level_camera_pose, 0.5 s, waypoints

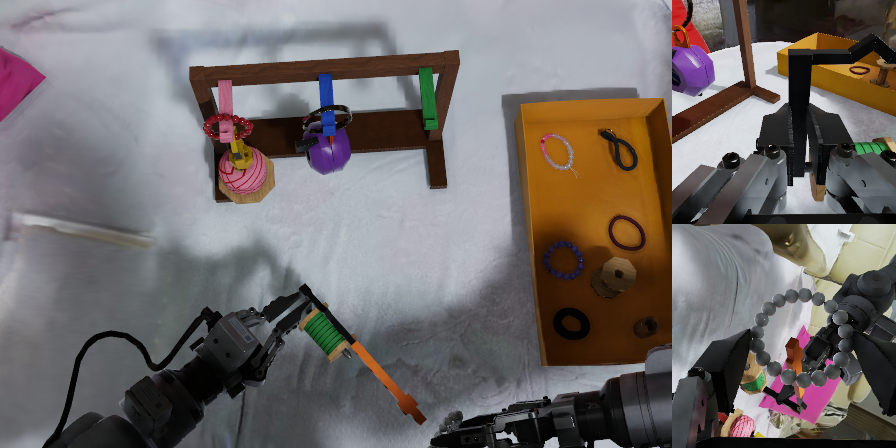R 122 1012 97, -90 42 -8, -38 -88 -28, 66. L -37 1050 258, 73 20 65, 66 1 -75, 12. Camera 1229, 0 95 32, 100 0 0
R530753274410542492462412472066 L491762314573520565566501425012

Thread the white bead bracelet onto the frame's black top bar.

R528753275410543489463414466025 L491762314573520565567501425000
